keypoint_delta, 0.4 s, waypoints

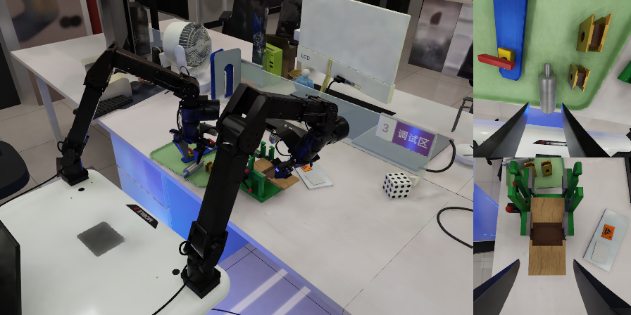R 143 632 882, -34 86 38, 74 0 68, 78. L -145 698 1041, -2 100 0, 82 2 -57, 46. Camera 754, 0 55 83, 100 0 0

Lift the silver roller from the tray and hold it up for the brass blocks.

R500500500496500497503500503 L501537501504500497497501502
